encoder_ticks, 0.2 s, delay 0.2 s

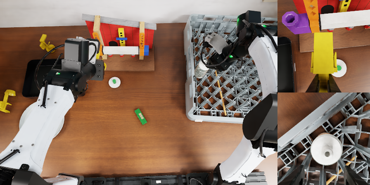R joints -9 116 105 -67 -16 -54, 442 -277 146, 24 24 -94, 72 -70 1, 46. L joints -10 89 71 -32 -2 -3, 418 172 189, 63 -10 -77, -14 -99 2, 10. Camera 70 27 792, 36 -1 -93, -4 -100 0
1942,3373,3246,1289,1868,1439,46,1931,3065,2857,1688,2029,2017,10

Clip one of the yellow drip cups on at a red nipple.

1942,3373,3246,1289,1868,1439,46,1799,3014,2824,1661,1911,1894,0
